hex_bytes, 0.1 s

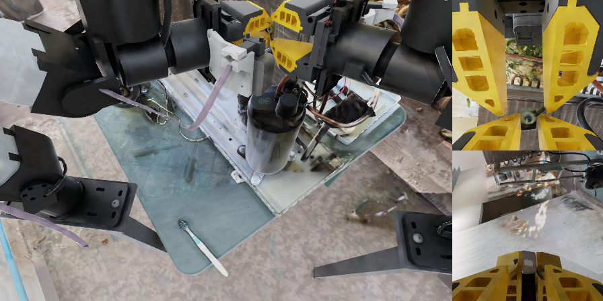R 55 248 297, -74 20 65, -2 95 -32, 26. L 32 253 307, 88 20 44, -6 95 -31, 11. Camera 722, -6 89 45, 100 7 0

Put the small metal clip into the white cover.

8027FF80980A80680BC48800800800800800800EA6
